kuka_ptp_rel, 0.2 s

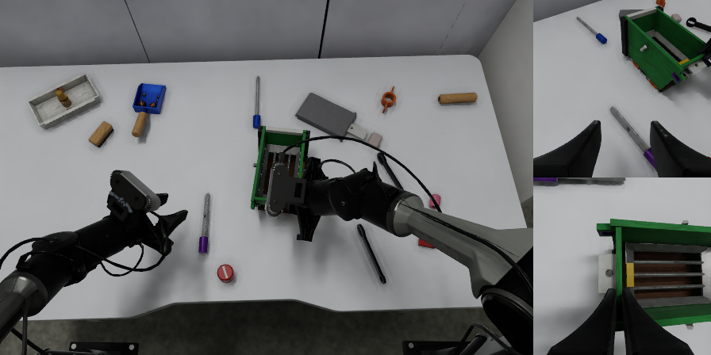R joints 37 99 -55 18 23 -63, 289 -35 96, 24 44 -86, 97 -14 20, 5. L joints -3 74 -21 84 -29 -58, 267 176 129, 55 -57 -61, -66 -74 10, 44. Camera 9 2 853, 40 0 -92, -1 -100 -1

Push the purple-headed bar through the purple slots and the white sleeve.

R: GRIP(0.0)
L: PTP_REL {A1 -8.87, A2 2.67, A3 -1.72, A4 -4.48, A5 10.12, A6 -6.89}
L: GRIP(43.1)
